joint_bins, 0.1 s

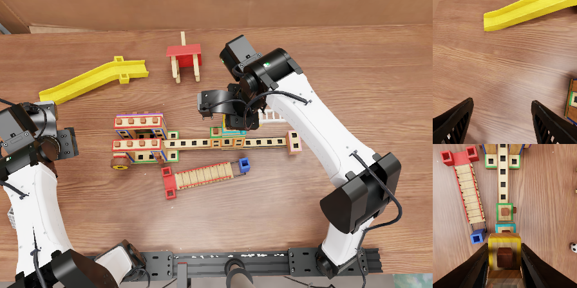R joints 32 111 109 -79 -12 -58, 331 -6 193, 5 27 -96, 100 1 6, 31. L joints 31 76 57 -36 0 22, 300 429 170, 49 29 -82, 22 -95 -21, 65. Camera 27 32 872, 34 0 -94, -2 -100 -1

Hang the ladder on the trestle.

128 129 128 129 128 128 0 128 128 128 128 128 128 185
